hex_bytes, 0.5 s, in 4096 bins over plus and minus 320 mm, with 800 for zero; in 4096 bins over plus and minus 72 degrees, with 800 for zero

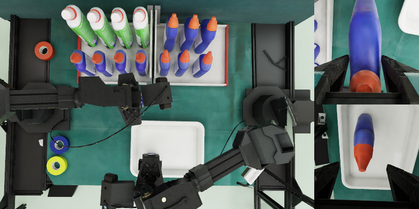R -14 617 -198, -5 100 -2, 6 2 100, 60. L -73 665 28, -3 100 -1, 16 -1 -99, 40. Camera 854, 2 100 3, 100 -2 0

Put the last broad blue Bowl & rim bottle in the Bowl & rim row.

7F98069067E37B97F618080380088480B7FD7FFFFF
